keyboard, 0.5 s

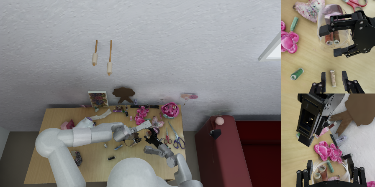R 39 1194 339, -61 30 74, 34 -74 58, 66. L -24 1174 310, 34 92 19, 49 0 -87, 31. Camera 1314, -1 88 48, 100 1 0

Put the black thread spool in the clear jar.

R> x21 L> a63 f15 s36 i4 e3 l9 z2
